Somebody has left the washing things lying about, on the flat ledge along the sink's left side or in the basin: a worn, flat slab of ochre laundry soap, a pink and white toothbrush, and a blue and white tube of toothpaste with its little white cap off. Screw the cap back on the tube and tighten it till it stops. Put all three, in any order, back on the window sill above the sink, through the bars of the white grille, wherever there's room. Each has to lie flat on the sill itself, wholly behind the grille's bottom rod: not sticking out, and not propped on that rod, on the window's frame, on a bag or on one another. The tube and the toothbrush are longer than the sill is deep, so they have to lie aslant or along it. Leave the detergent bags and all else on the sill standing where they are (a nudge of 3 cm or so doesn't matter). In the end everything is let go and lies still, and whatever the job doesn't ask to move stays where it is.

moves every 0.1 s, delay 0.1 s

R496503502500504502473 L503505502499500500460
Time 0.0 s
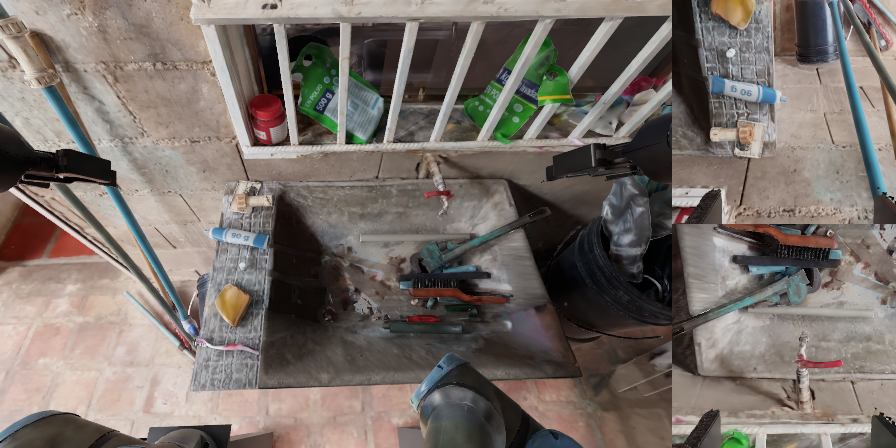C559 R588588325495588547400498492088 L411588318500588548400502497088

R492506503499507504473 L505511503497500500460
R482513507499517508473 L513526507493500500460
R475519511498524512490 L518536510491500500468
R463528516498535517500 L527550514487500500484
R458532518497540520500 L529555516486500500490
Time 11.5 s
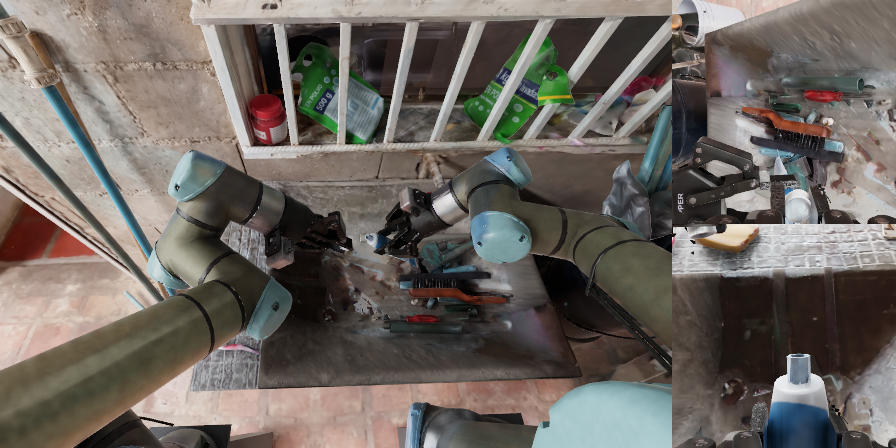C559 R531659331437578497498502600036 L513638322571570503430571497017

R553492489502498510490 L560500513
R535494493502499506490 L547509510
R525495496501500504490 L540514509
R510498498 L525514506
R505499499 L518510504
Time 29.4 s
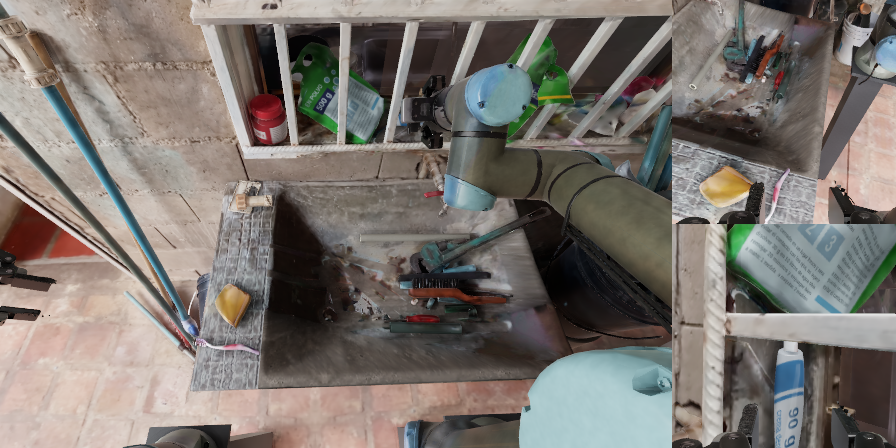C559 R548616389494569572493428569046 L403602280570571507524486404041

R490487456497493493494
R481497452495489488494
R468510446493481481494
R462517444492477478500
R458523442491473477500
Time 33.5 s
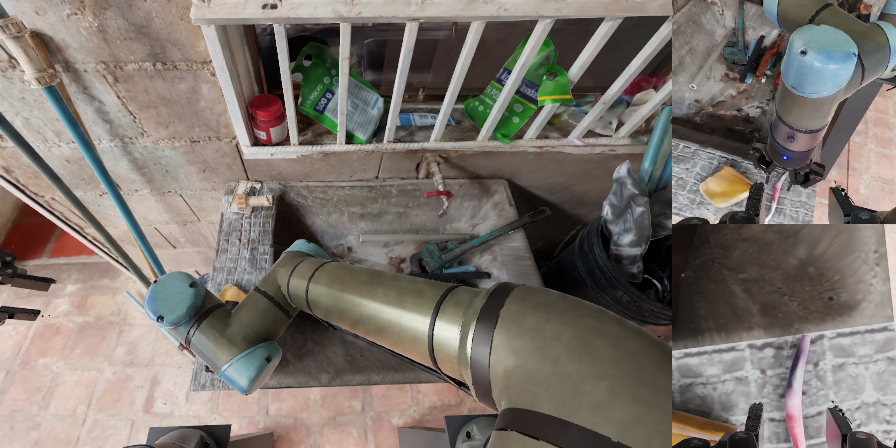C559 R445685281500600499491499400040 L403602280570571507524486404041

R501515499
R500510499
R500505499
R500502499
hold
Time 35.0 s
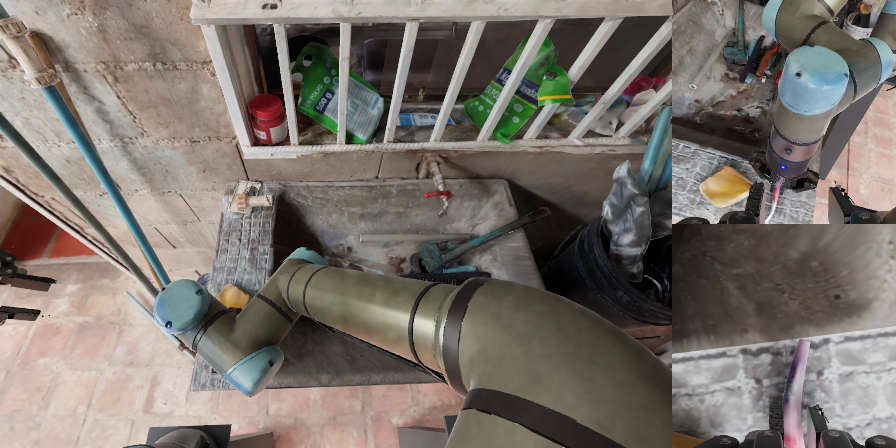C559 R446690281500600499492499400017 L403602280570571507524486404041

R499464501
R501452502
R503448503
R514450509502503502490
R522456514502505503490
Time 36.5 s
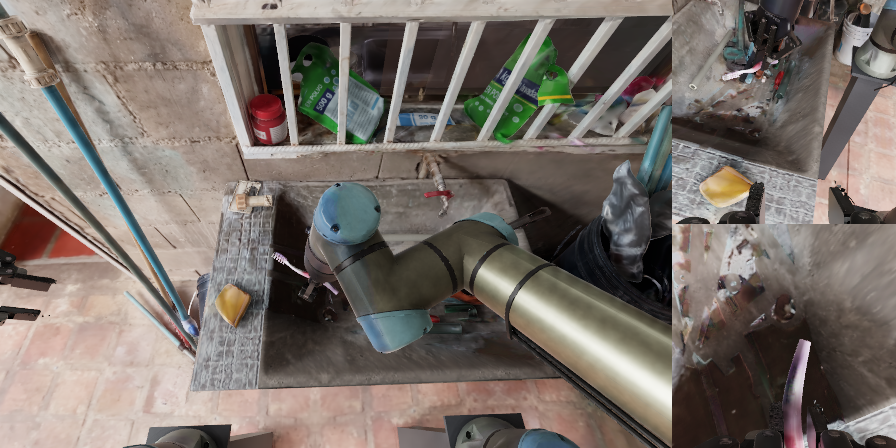C559 R497651311481597514452503412017 L403602280570571507524486404041

R563485536502514509490
R563485536502514509490
R563486536501513509490
R563486536501513509490
R562485536501514510490
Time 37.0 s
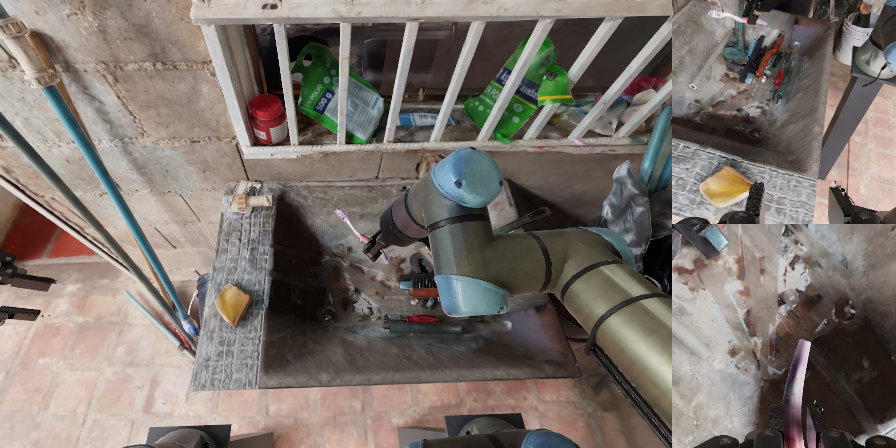C559 R525644328471593521435497424017 L403602280570571507524486404041

R560483537501515511490
R551479539501517514490
R543477541500519517490
R530473543499524521490
R522470545498526524490
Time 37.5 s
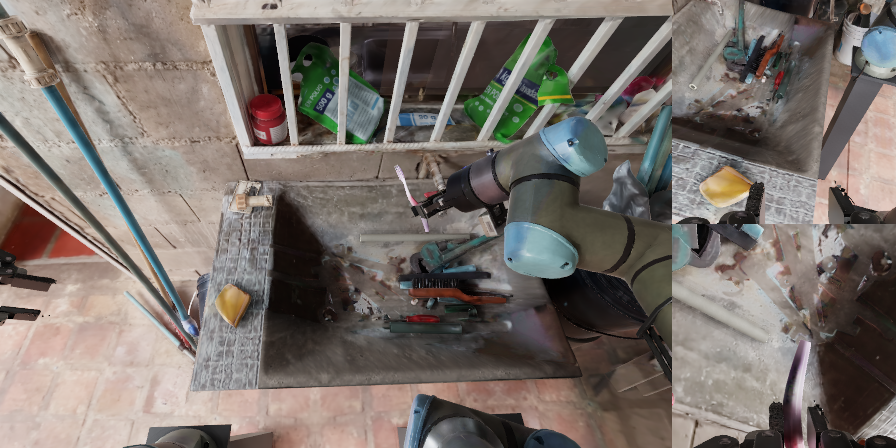C559 R545636344460586531420483443017 L403602280570571507524486404041

R513469542497525525490
R510472538496522523490
R506480527497515517490
R504487519498510511490
R502495508499504505490
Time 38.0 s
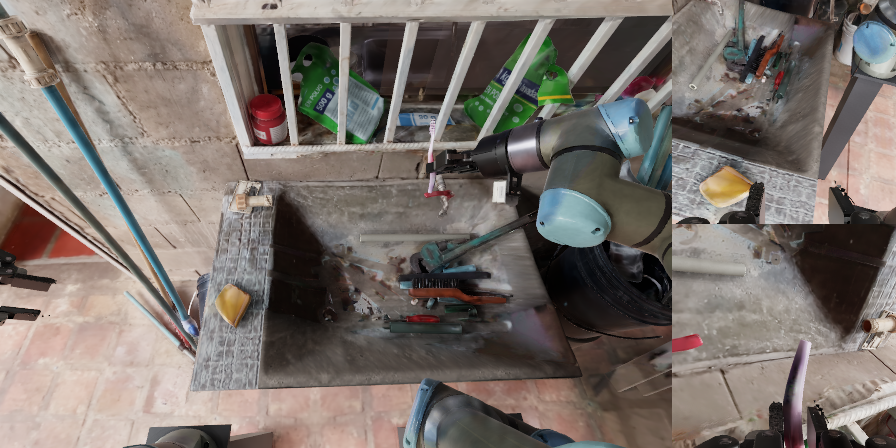C559 R550624360445572542416453472017 L403602280570571507524486404041

R502498504
hold
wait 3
R499500503
R499500506
R497501516502501500490
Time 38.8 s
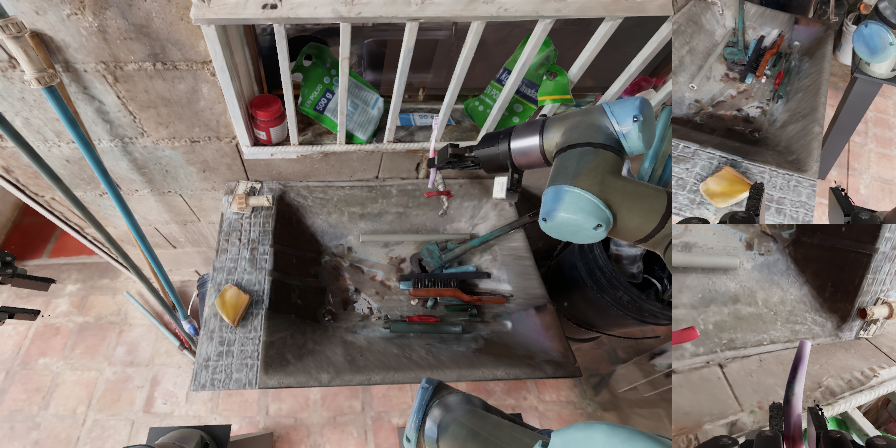C559 R551624362444571543417450475017 L403602280570571507524486404041

R496502522503502499490
R494503530503503499490
R493503534502504499490
R493503537503504499490
R493504536503504499490
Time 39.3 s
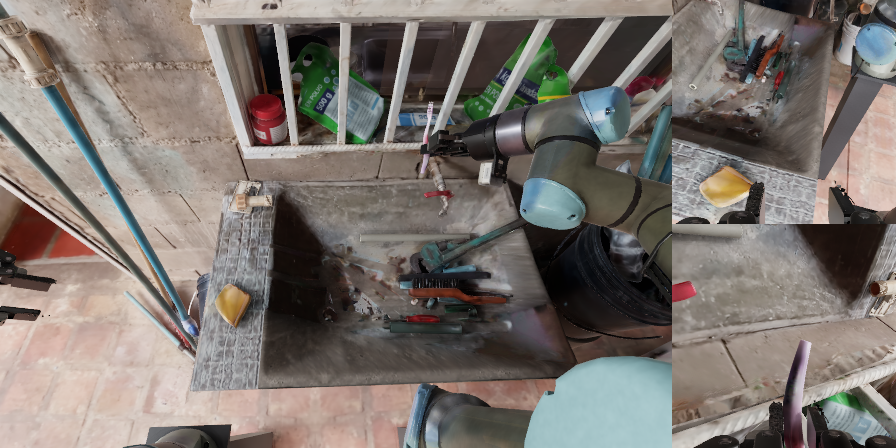C559 R549624374446569548416451476017 L403602280570571507524486404041

R496503532503507498490
R498503530502510498490
R502501524503516497490
R505501520503520497490
R507501516504523497490
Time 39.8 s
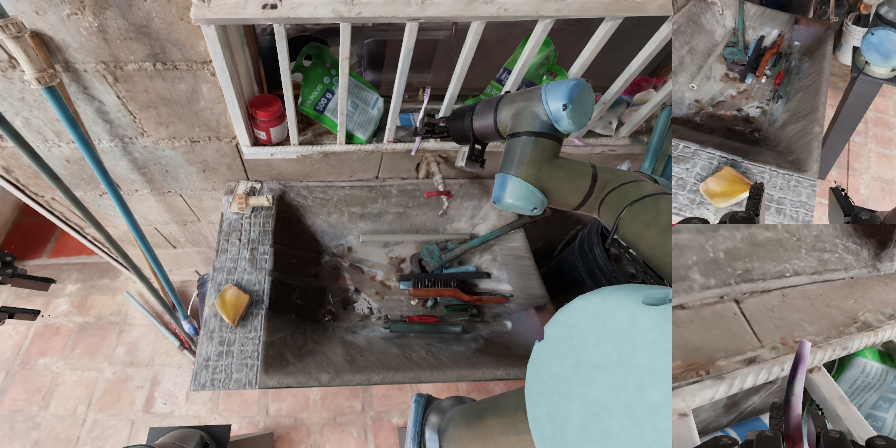C559 R548625388457568559411455488017 L403602280570571507524486404041

R507502516504523498490
R507502516504523499490
R506503515503524500490
R505504514502525505490
R503503514501527509490
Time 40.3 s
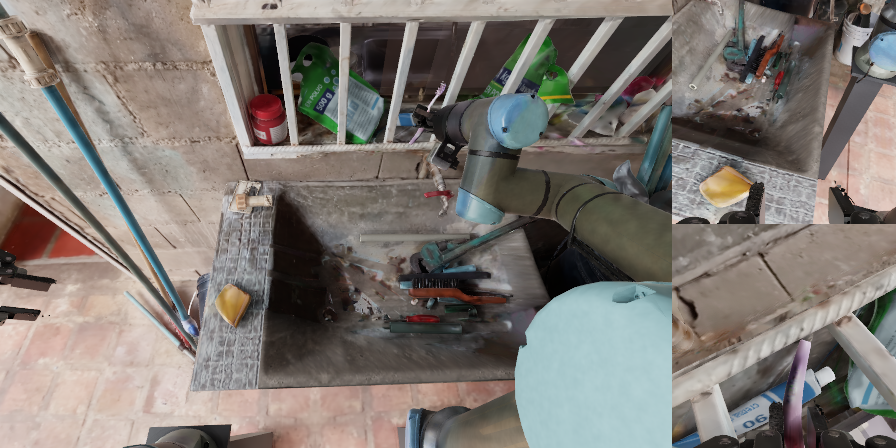C559 R551626395484565574412457519017 L403602280570571507524486404041

R502504513501528514490
R501504512501528515490
R502505512503527517490
R502504512503527517490
R502505512505528517490
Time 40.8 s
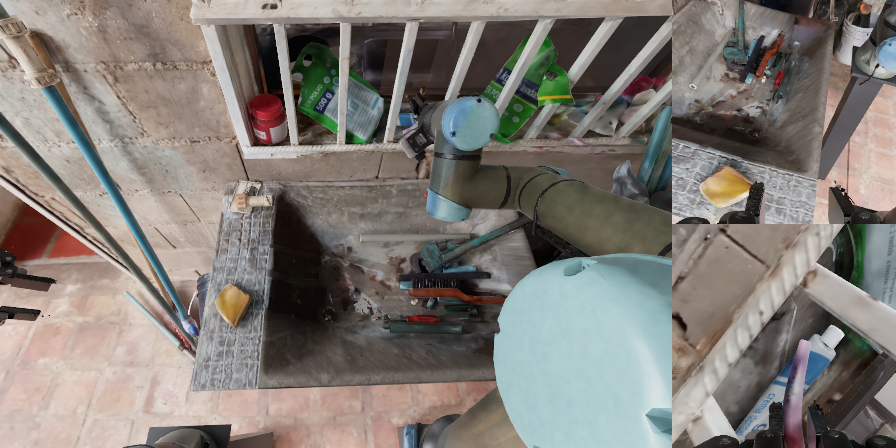C559 R552628401505562578443437553017 L403602280570571507524486404041

R501504512505528516490
R500506511504524516490
R499506509501520516490
R497509505494511515490
R495510502489505514490
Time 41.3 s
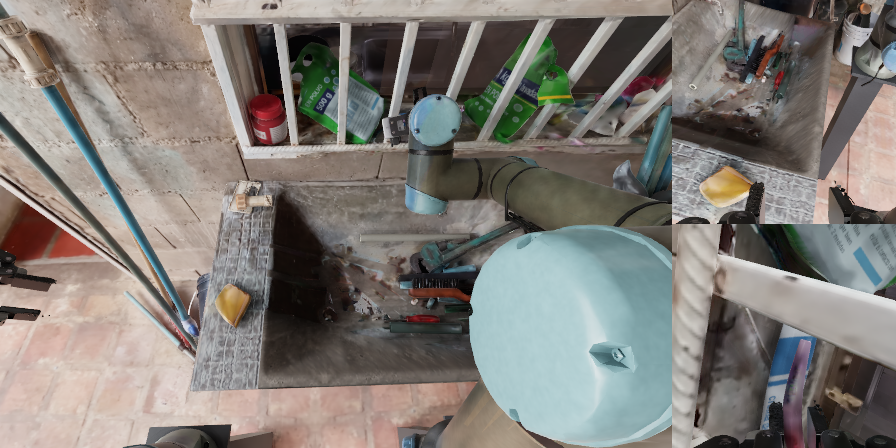C559 R552631406517563576482427565017 L403602280570571507524486404041

R493511499485500514490
R493509498484500514490
R493509498484499513490
R494509499485499512490
R496510499488499507490
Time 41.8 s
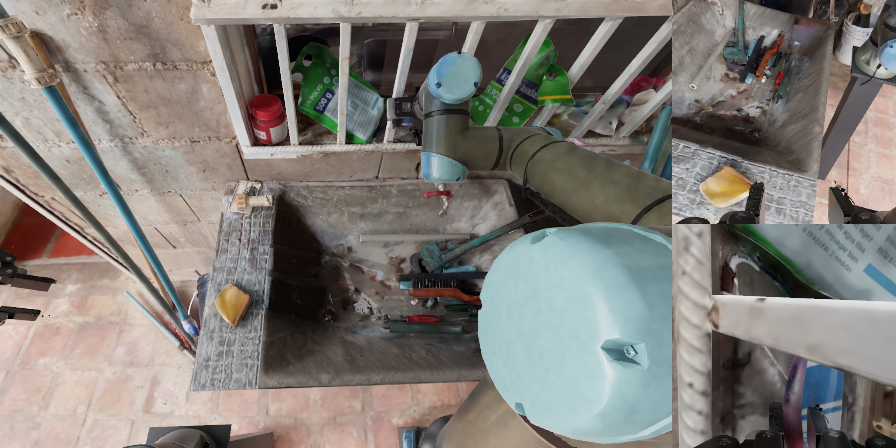C559 R549635405503581559494441581017 L403602280570571507524486404041

R498512499490500504490
R499511499494500501490
R499508500496500501490
R500504500
hold
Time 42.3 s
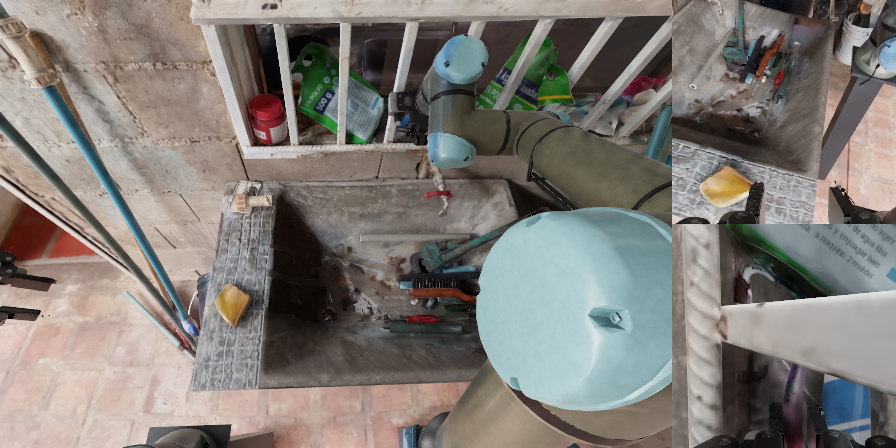C559 R548640405498587549496451587017 L403602280570571507524486404041

hold
hold
R500500500500500500514
R500500500500500500512
R500500500500500500512
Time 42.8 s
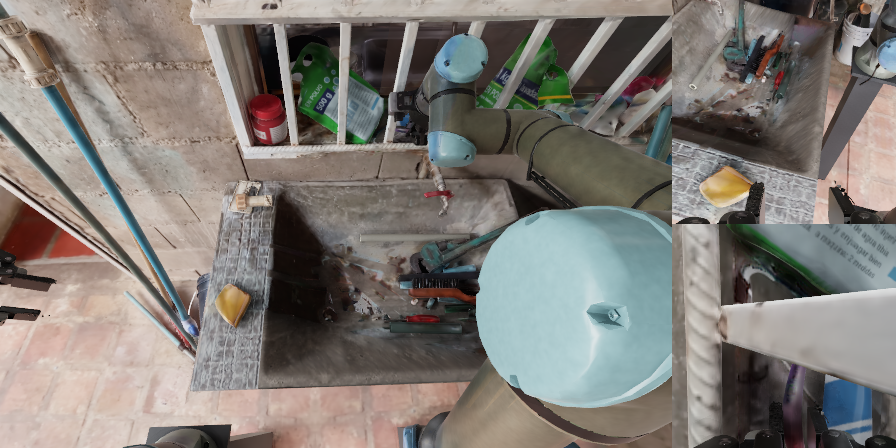C559 R548640405498587549496451587020 L403602280570571507524486404041

hold
hold
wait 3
R500498499
R500497498
R500492495
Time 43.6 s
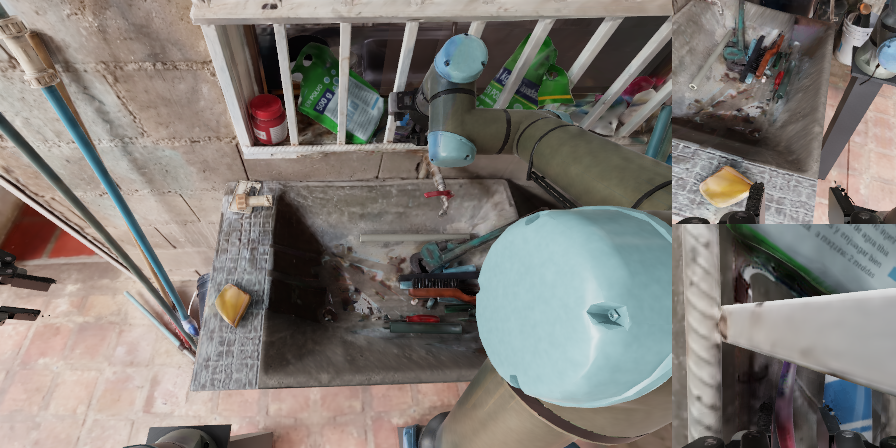C559 R548640405498587548496451587029 L403602280570571507524486404041

R499488493
R499483490
R499481488
R499475482502500500500
R500472477
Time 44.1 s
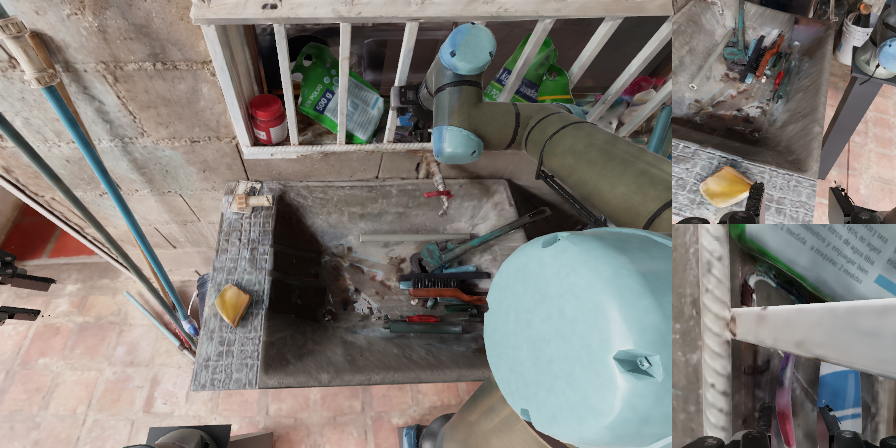C559 R548633401498587549496451587029 L403602280570571507524486404041

R500467472504500500500
R500465470504500500500
R500464468505500500500
R501464469505500500500
R495472467503499499540
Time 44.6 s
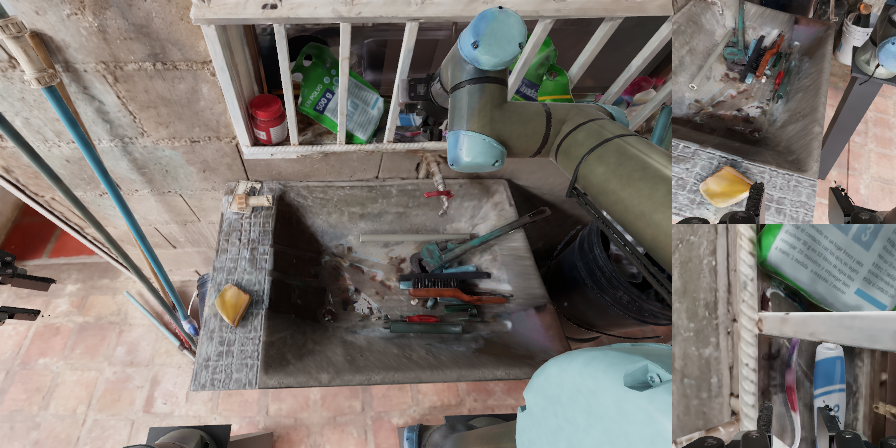C559 R548618389498584554496446584029 L403602280570571507524486404041

R489479465501497498540
R474496459497493496540
R465507456495491495540
R454520453493489493532
R452523452492488493520
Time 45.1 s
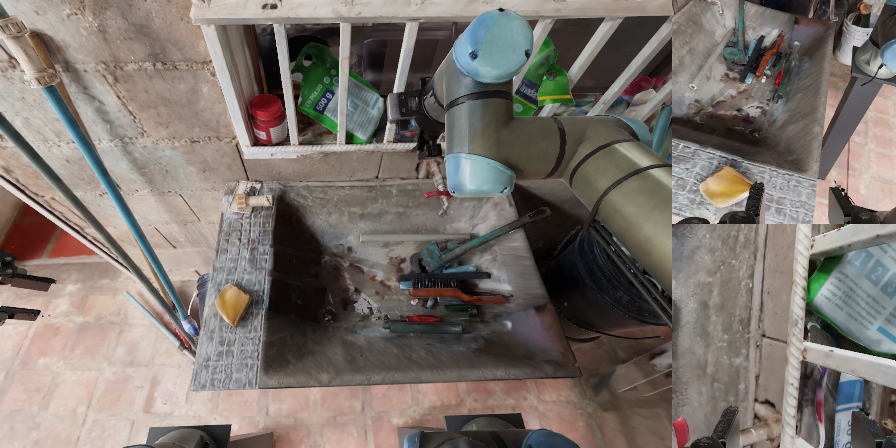C559 R539614371498585552487448584075 L403602280570571507524486404041

R449526451492486493507
R450525451491486494500
R450526452492486494500
R450525451491487494500
R450526451492486494500
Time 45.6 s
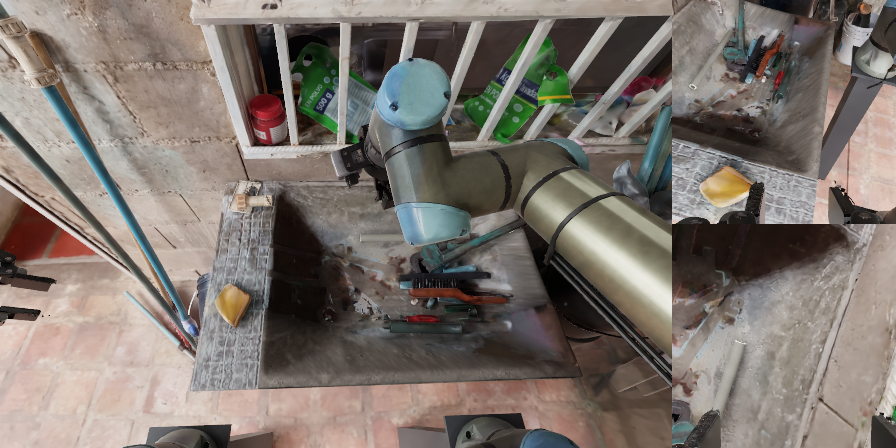C559 R516625349497592540464462585088 L403602280570571507524486404041

R450526451491486495500
R450527452491486495500
R451526452491486496500
R450526453492486496500
R450526454492485497500
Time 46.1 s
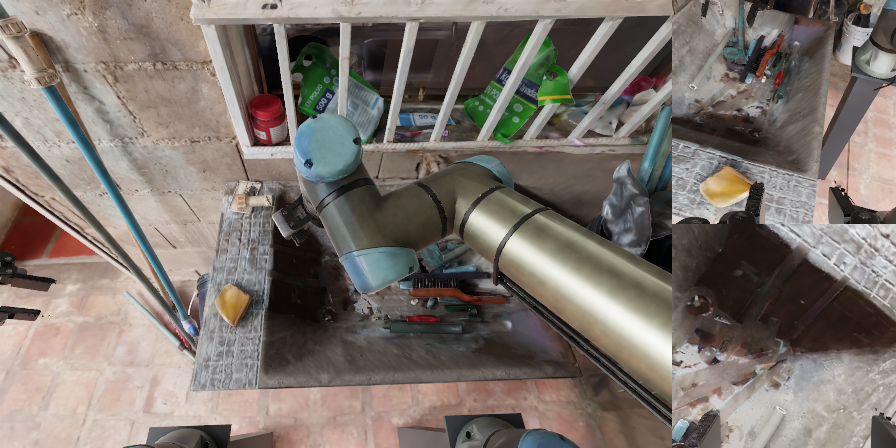C559 R492638325497597526441478578088 L403602280570571507524486404041

R449528458492485497500
R450528462492485497500
R450530469493485497500
R449531474493485498500
R449533483494486499500
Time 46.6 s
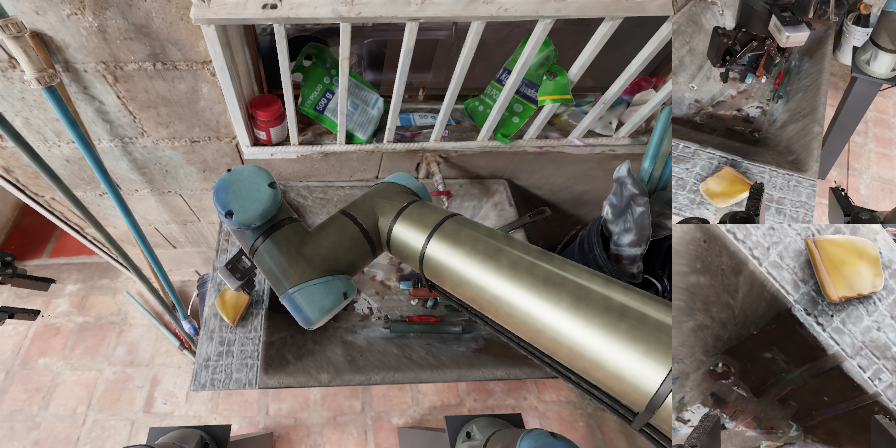C559 R472650309497599514425488565088 L403602280570571507524486404041

R449534487494486499500
R449536493495485499500
R449537496495485499500
R454534498496487499500
R460530498497489499500
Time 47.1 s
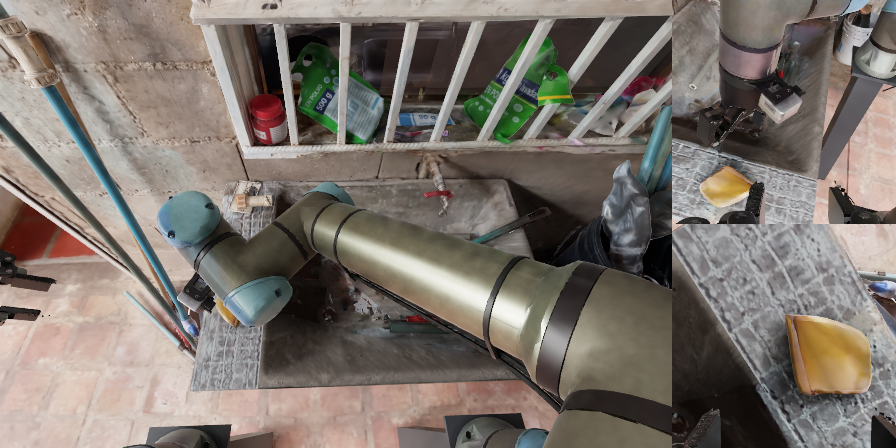C559 R449666305497600505412495547088 L403602280570571507524486404041

R472520498498492500500
R481513499498494500500
R492505499
R496503500
hold
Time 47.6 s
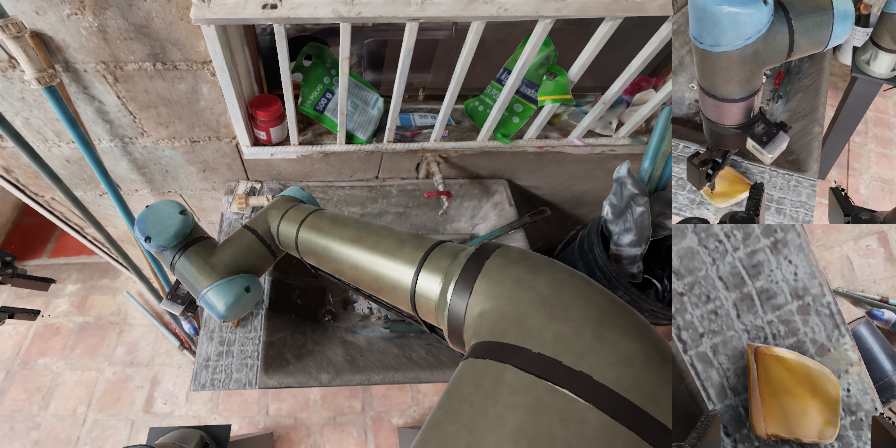C559 R439673304497600501408497538088 L403602280570571507524486404041

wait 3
R500503499
R499507499
R499517500500499500500
R499525500500498500500
R499530500
R499530500500498500500
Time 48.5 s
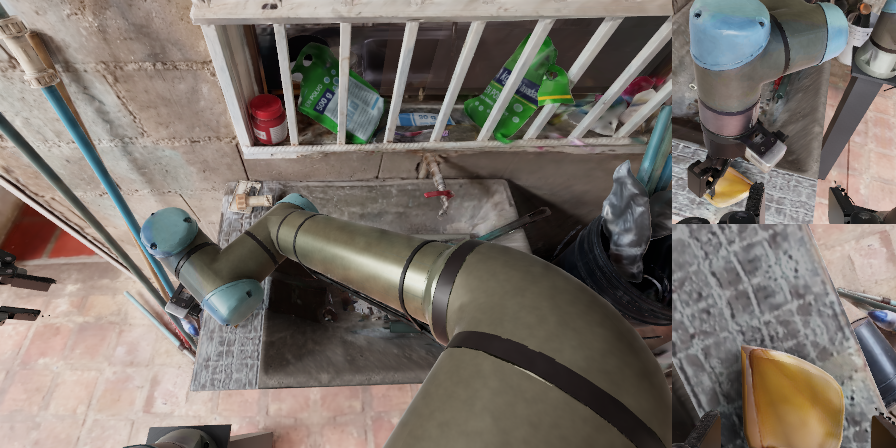C559 R438681305497600501407496536088 L403602280570571507524486404041

R499527500
R500523500
R500517500
R500515499
R500510499
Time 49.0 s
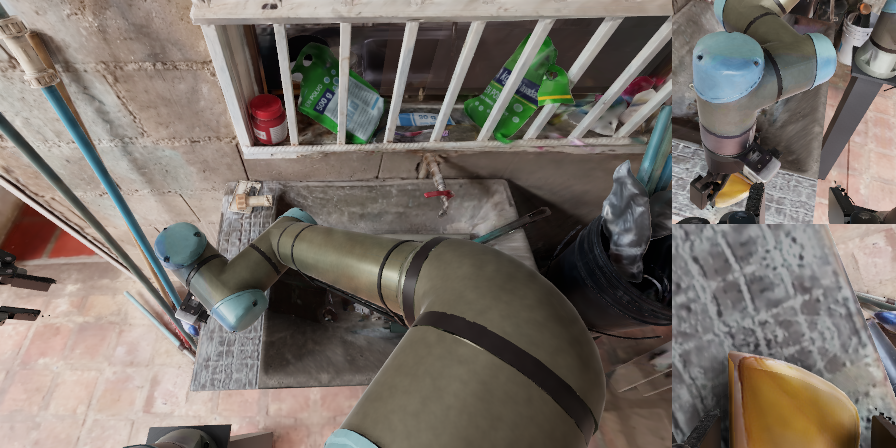C559 R438690305497600501407496535088 L403602280570571507524486404041

R500507499
R501503499
R501502499
hold
hold
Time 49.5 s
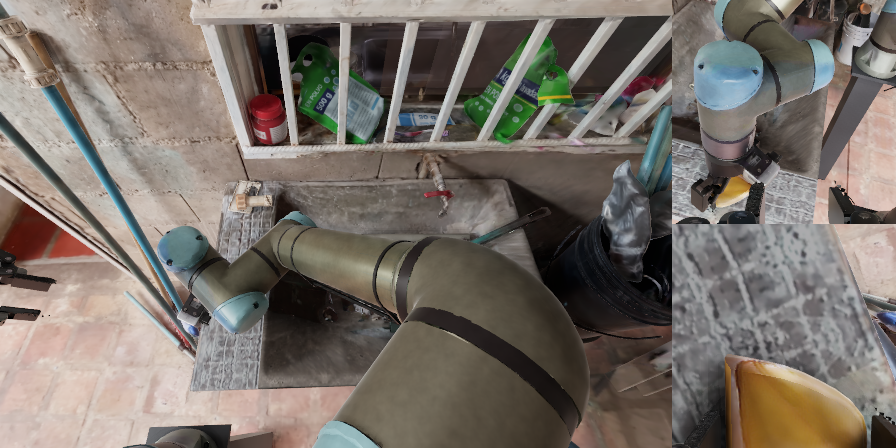C559 R438692305497600501407496535088 L403602280570571507524486404041

hold
R500500500500500500460
R500500500500500500460
R500500500500500500460
R500500500500500500460
R500500500500500500460
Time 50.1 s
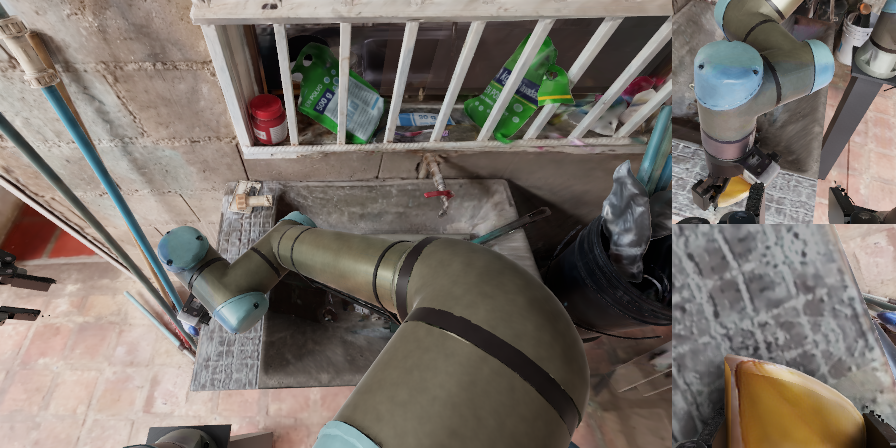C559 R438692305497600501407496535079 L403602280570571507524486404041

R500500500500500500460
R500495500
R500491500
R500476500
R499464501
R500452502
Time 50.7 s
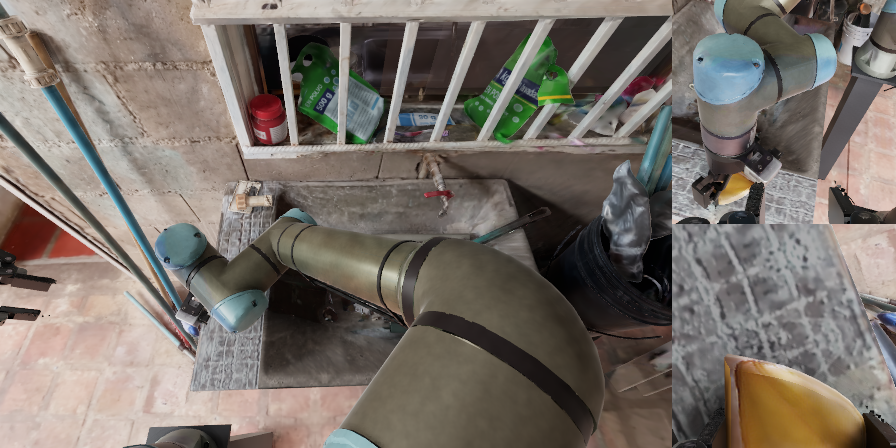C559 R438686304497600501407497535079 L403602280570571507524486404041

R502449502501499501490
R512451505502497501490
R522456507502495500490
R539466511503491499490
R549472513504489499490
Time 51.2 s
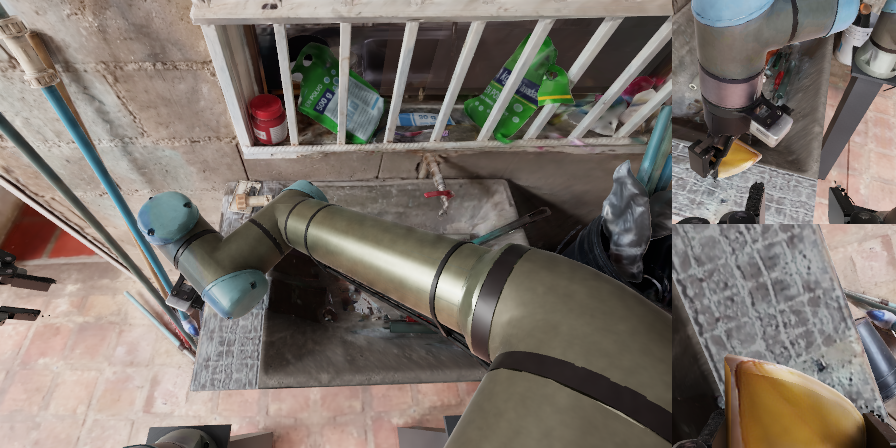C559 R443667306497600503405496531079 L403602280570571507524486404041

R563480516506486500490
R568483519507486500490
R573486520507484499490
R572486520506484498490
R573486519506484498490
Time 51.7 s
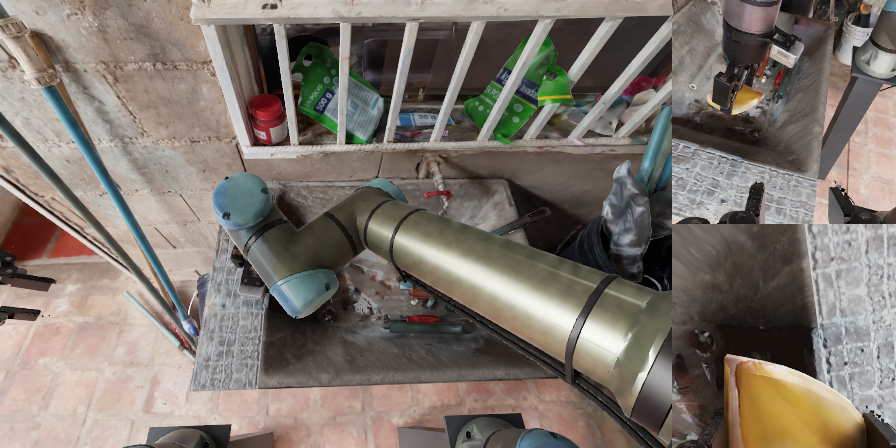C559 R472659314496599510401495509079 L403602280570571507524486404041

R573486519507485498490
R574486519507484497490
R573486520507484497490
R574486520506484496490
R573487519506485497490
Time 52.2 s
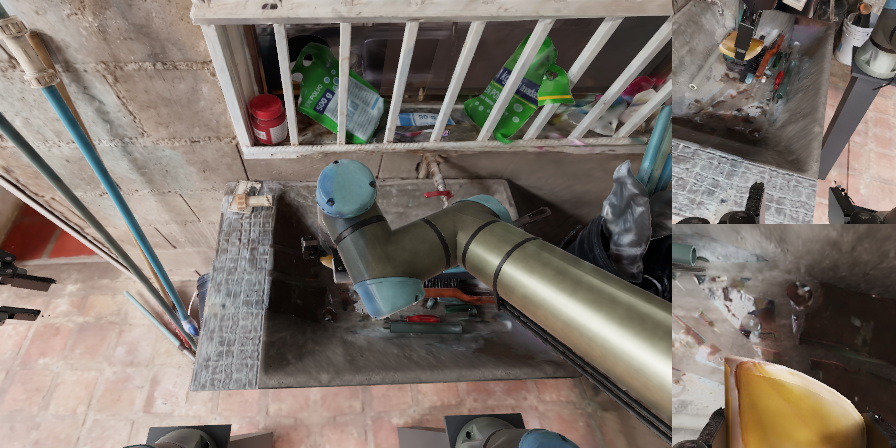C559 R505653323497598519401500483079 L403602280570571507524486404041

R573487519506485496490
R573487519507485496490
R573486519507484496490
R573486518507484496490
R572486519507484495490
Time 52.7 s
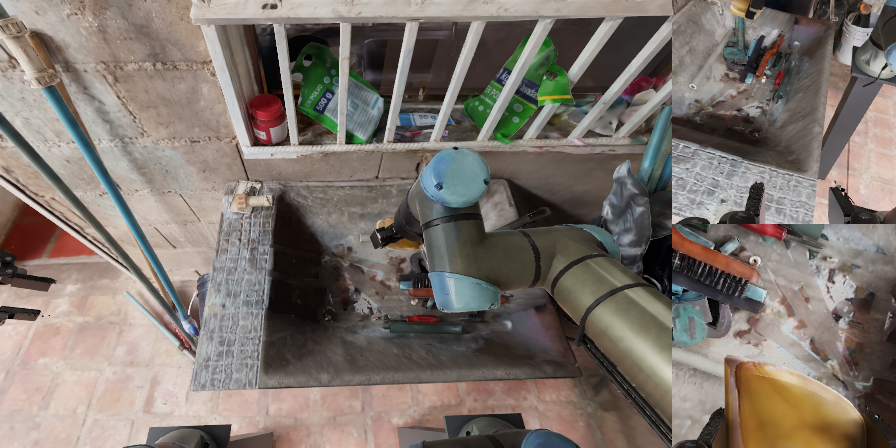C559 R541647333496596529410509458079 L403602280570571507524486404041

R572487520507484494490
R571486522508482493490
R570486523508480492490
R567484525509478490490
R566484526510476489490
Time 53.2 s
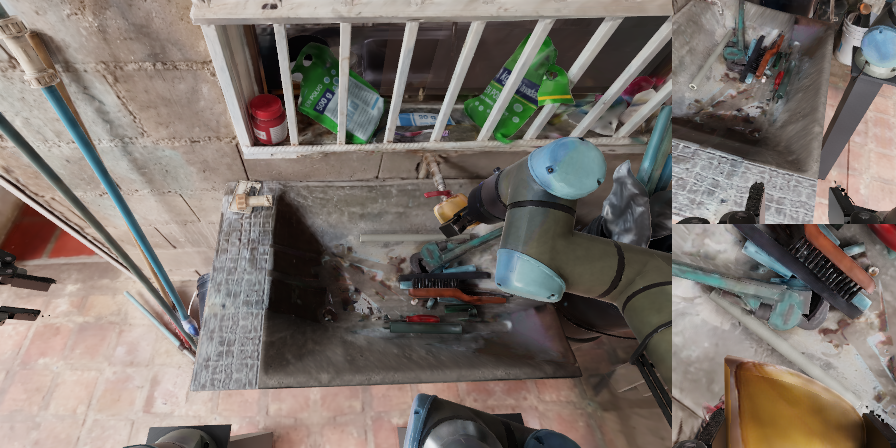C559 R573641343496592539427525436079 L403602280570571507524486404041

R565483529511474487490
R565483530512473486490
R563482532512473483490
R563482532513473482490
R562482532513473481490
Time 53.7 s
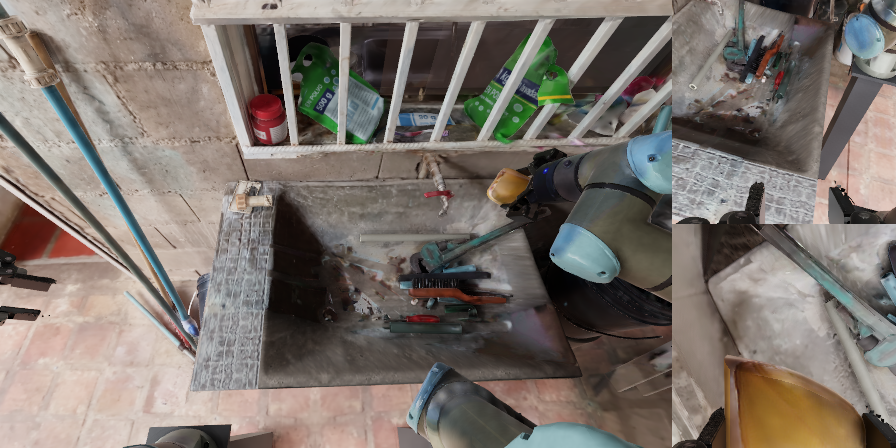C559 R599634355497585553463548421079 L403602280570571507524486404041

R563482532513473480490
R562481532512474479490
R562482532512475478490
R557483529511479479490
R551486526511481481490
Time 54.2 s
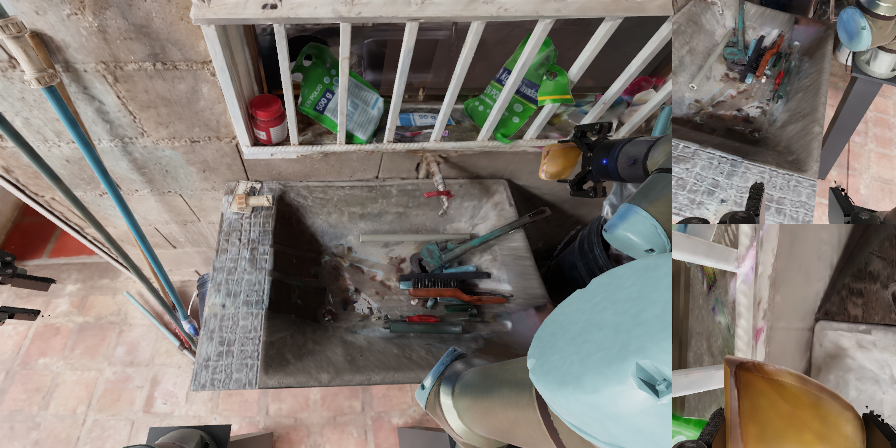C559 R626626370497574568514567427079 L403602280570571507524486404041

R535489518507487486490
R524493512505491491490
R510496505502497496490
R506498502
R501498500
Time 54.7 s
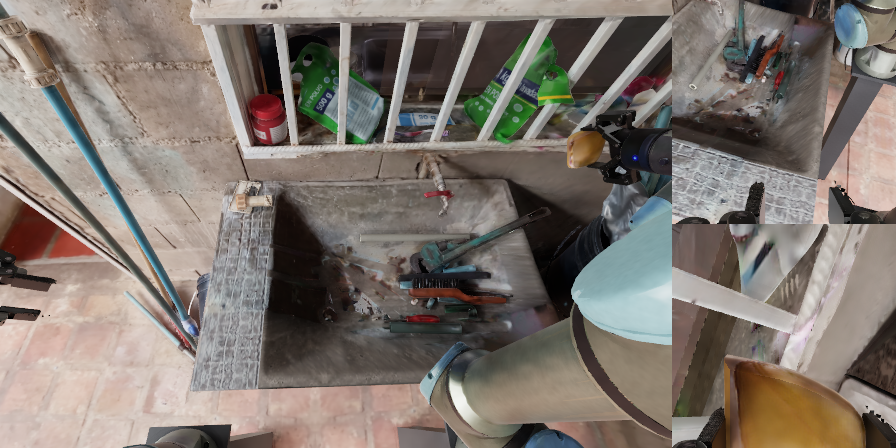C559 R638623377497567574536570438079 L403602280570571507524486404041

hold
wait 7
R500500503
R500501506
R500501515
R500502520
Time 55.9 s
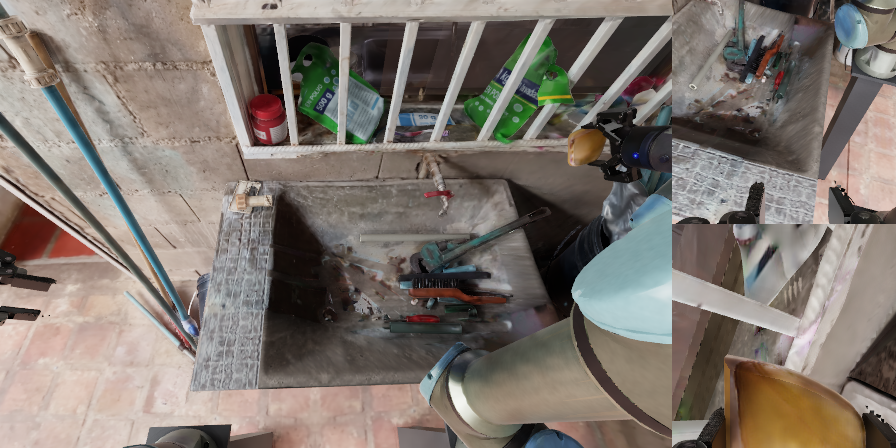C559 R639622379498567574537569438079 L403602280570571507524486404041

R500502528
R500503531
R500503535500499500490
R500503534
R500503534
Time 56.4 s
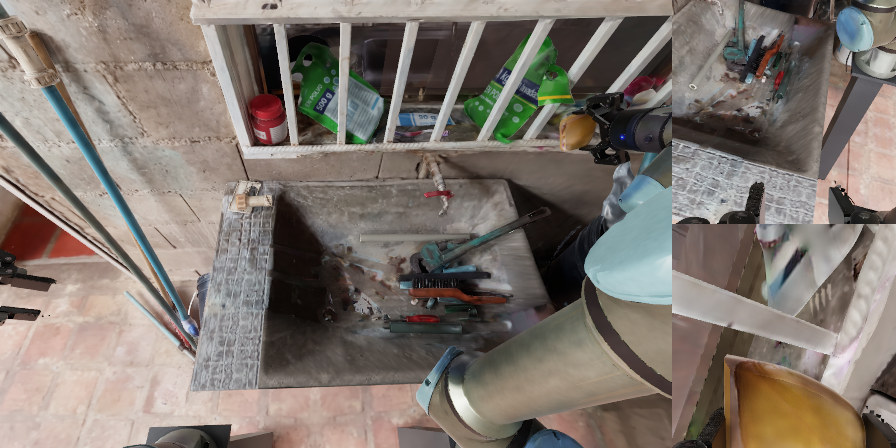C559 R639623391497567574537569438079 L403602280570571507524486404041

R500504534
R500504534
R499504534
R498505530498503505490
R496507526496506510490
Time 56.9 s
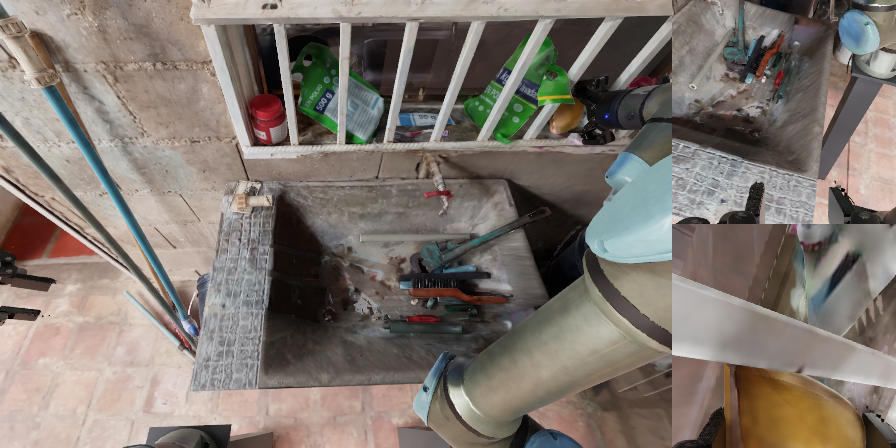C559 R638624406497567574537570438079 L403602280570571507524486404041

R495510519493513518490
R493512516492517522490
R492513511491518522490
R492514508491515519490
R493514502490511515490
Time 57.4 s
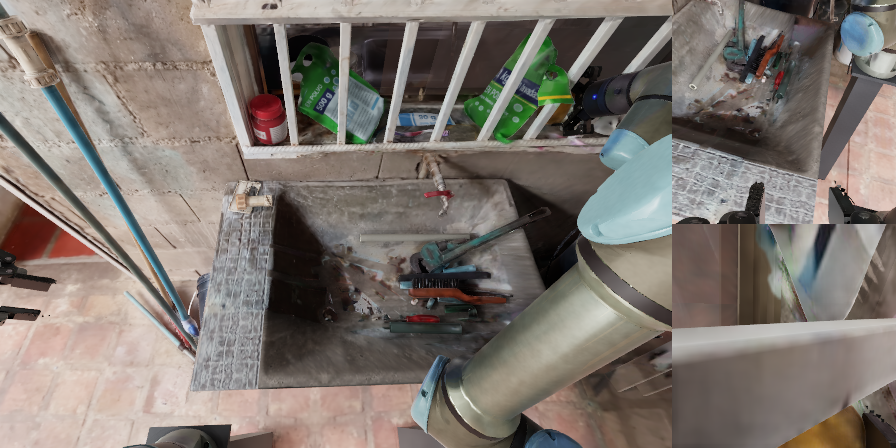C559 R636627414492574567502567426079 L403602280570571507524486404041

R494514498491508513490
R494512496492506510490
R495511496493505508490
R497507497495503505490
R498506498496501503490
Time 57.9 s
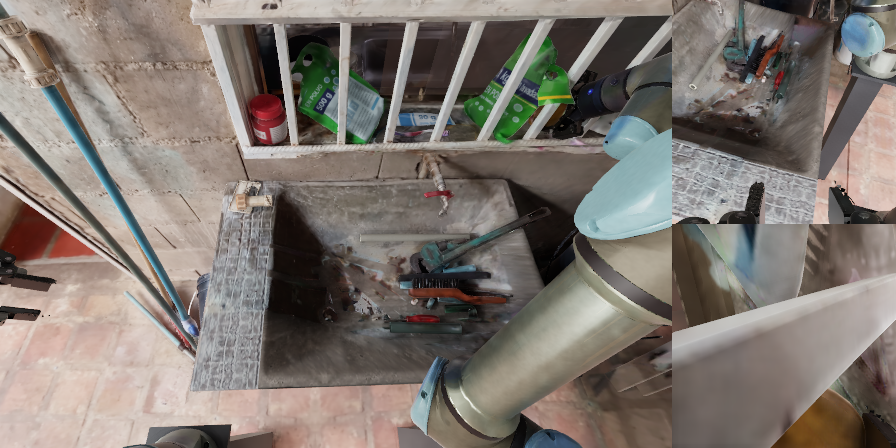C559 R634632413487580558482556419079 L403602280570571507524486404041

R499504499
R499503500
R499502500
R499502500
R499502500
R499502500
R500502500
hold
R500501500500500500514
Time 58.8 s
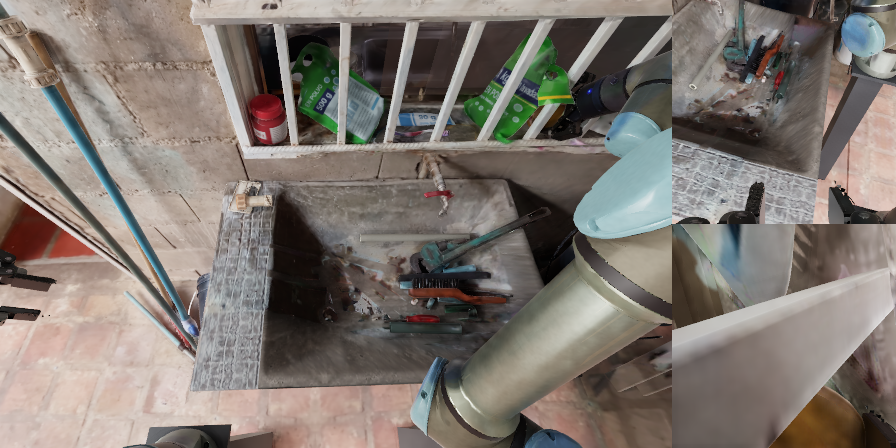C559 R633633413486581556481554418079 L403602280570571507524486404041

R500500500500500500509
R500500500500501500509
R500500500500500500507
hold
hold
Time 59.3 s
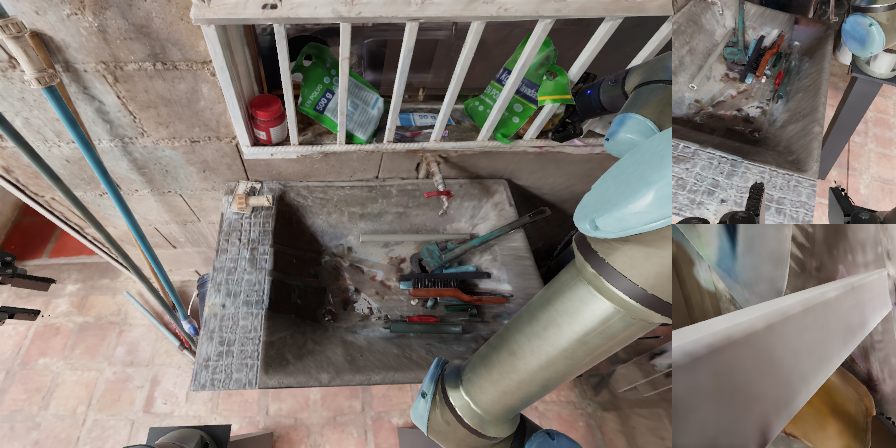C559 R633633413486581556481554418088 L403602280570571507524486404041

R500498499
R501496499
R501492496501501499500
R501488494
R501483489502501498500
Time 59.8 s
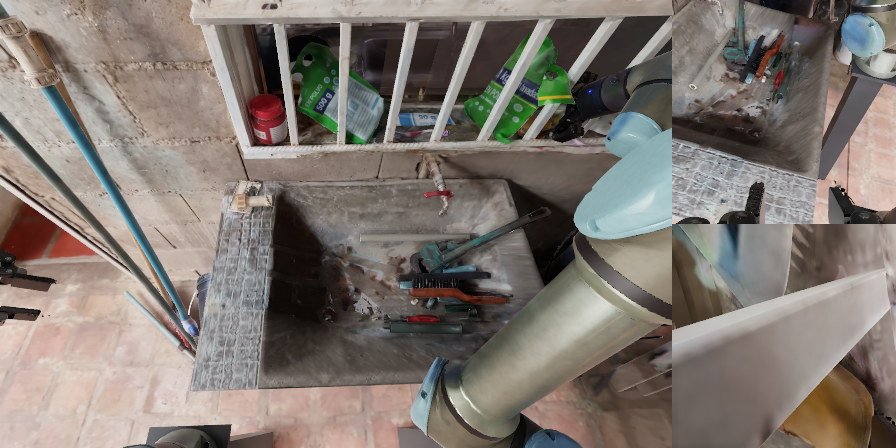C559 R633631412487581557481554418088 L403602280570571507524486404041

R502481486502501498500
R502477480502501497500
R504474476502501497500
R504471470501501497500
R505470467501502497500
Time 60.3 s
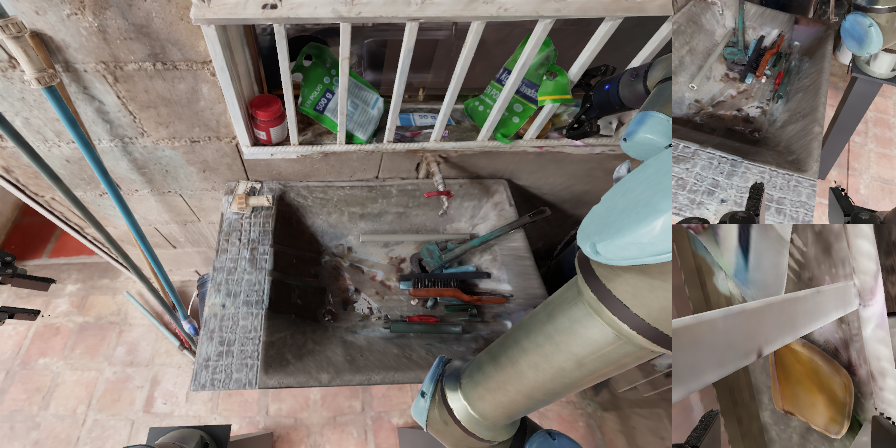C559 R635621403490580559482557420088 L403602280570571507524486404041

R504469466501502497500
R505470466501502497500
R505470466501501497500
R505470465501501497500
R504473462
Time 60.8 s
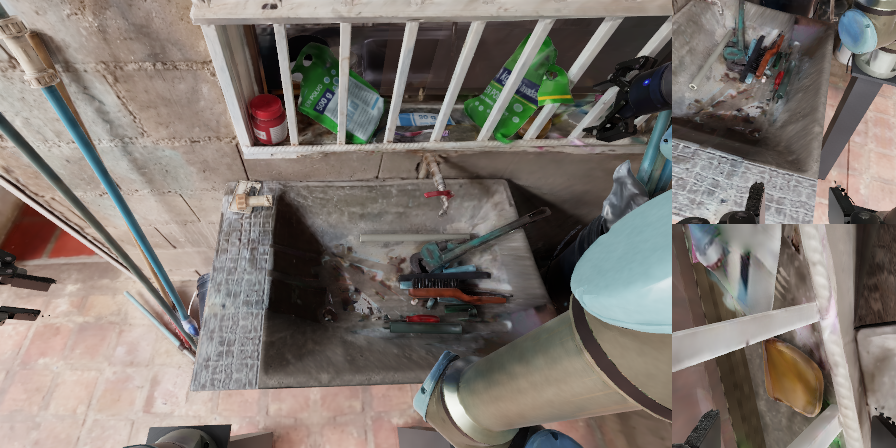C559 R637608387496579561482559421088 L403602280570571507524486404041

R503476459501501498500
R502481454
R501484451
R501488454
R500490459
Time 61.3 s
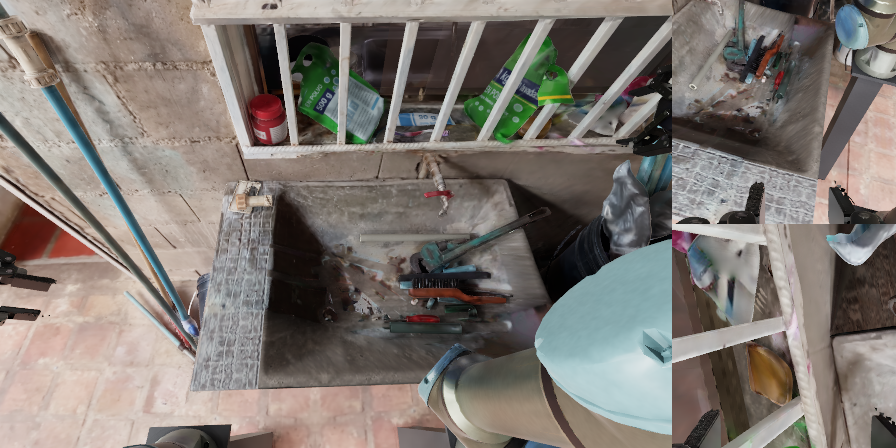C559 R638599367498579561482560422088 L403602280570571507524486404041

R500493472
R500495481
R500498492
R500500496
hold
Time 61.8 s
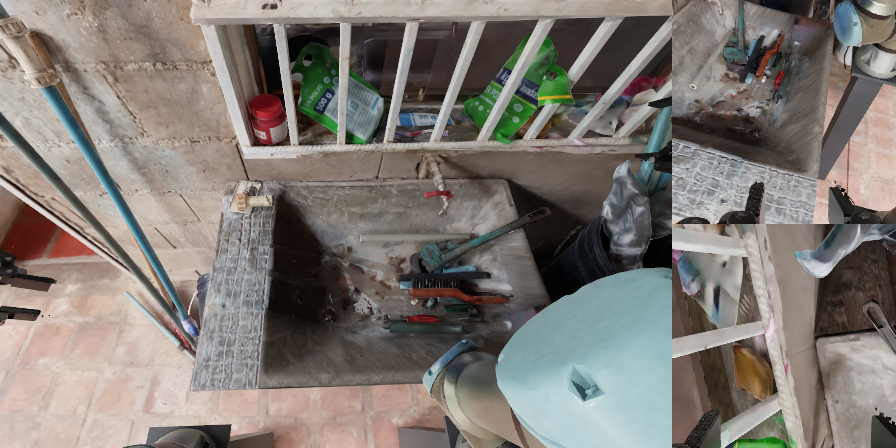C559 R639597359498579561483560422088 L403602280570571507524486404041

hold
hold
hold
hold
hold
